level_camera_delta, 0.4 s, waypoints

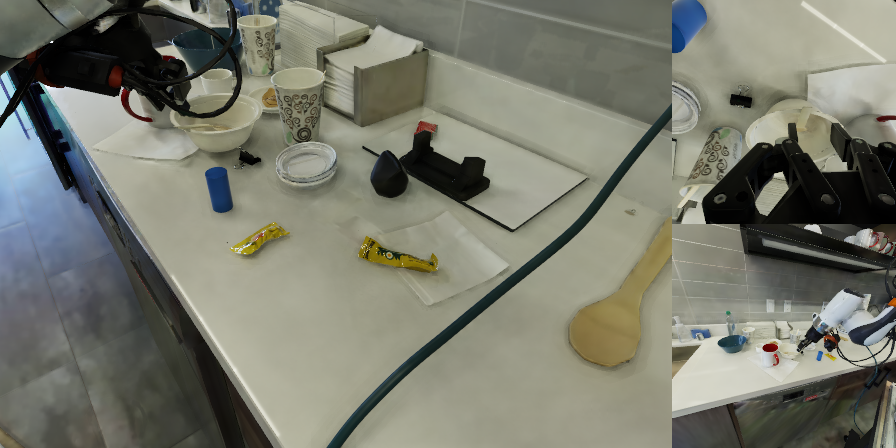R -252 282 640, 17 89 43, -92 -1 39, 37. Camera 387, -1 63 78, 100 1 0

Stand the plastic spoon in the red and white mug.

R501523498500500500499
